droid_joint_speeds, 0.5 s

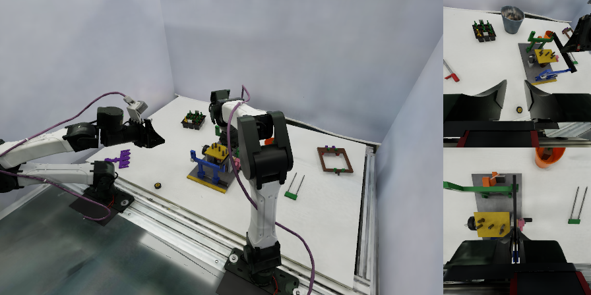R joints 43 101 84 -45 24 38, 332 -59 133, 58 0 -81, -1 -100 -1, 6. L joints -42 20 24 -23 -25 -20, 207 203 173, 92 -25 -30, -20 -96 20, 44. Camera -290 -340 692, 68 37 -63, 47 -88 -1

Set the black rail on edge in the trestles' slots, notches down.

[0.01, -0.01, -0.03, 0.02, 0.00, 0.01, 1.00, 0.00, 0.00, 0.00, 0.00, 0.00, 0.00, 0.50]
